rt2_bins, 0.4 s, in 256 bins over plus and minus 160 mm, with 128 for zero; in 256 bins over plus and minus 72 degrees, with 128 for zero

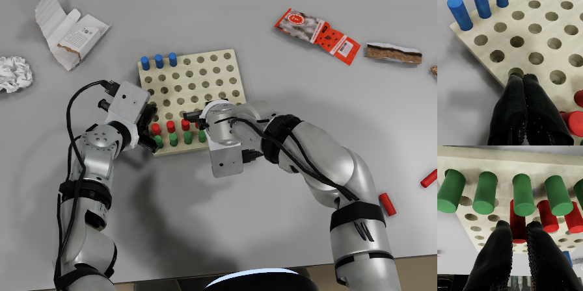R 384 -5 49, 41 5 -91, -9 100 1, 12. L 424 107 24, 64 -48 -59, -61 -79 -1, 0. Camera 7 31 963, 34 -4 -94, -11 -99 0

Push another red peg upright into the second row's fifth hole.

0 126 129 120 129 115 127 255 128 128 128 128 128 128 255
